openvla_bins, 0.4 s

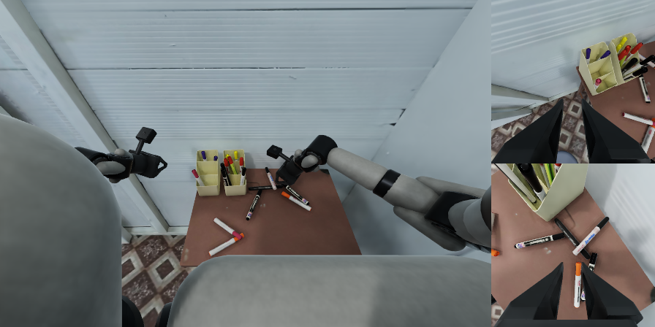R 133 59 719, -35 45 82, 59 -57 57, 30. L -292 2 643, 25 2 97, 94 25 -25, 29. Base. Camera 665, 0 -70 -72

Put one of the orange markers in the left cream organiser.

146 140 140 101 157 107 88 128 128 128 128 128 128 86 128 128 128
